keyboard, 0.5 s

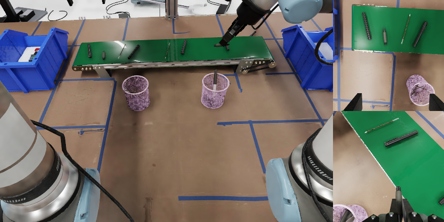R 186 450 664, -39 90 21, 55 5 83, 10. L -236 298 640, 0 100 0, 100 0 7, 89. Camera 614, -2 78 63, 100 3 0

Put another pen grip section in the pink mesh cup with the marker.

R> r2 s3 l1 x10
